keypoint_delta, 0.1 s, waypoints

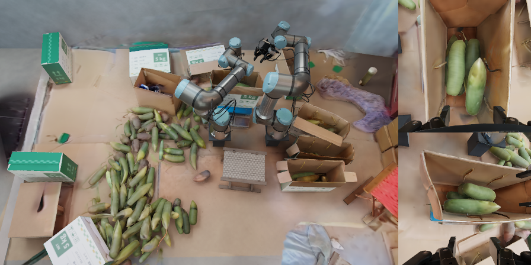R 425 1570 1383, -40 91 -11, -92 -39 7, 50. L 271 1608 1296, 16 99 2, 4 -3 100, 63. Camera 2039, 0 89 45, 100 0 0

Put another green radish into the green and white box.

R501500501495499499504503498 L498501501498499506499500497
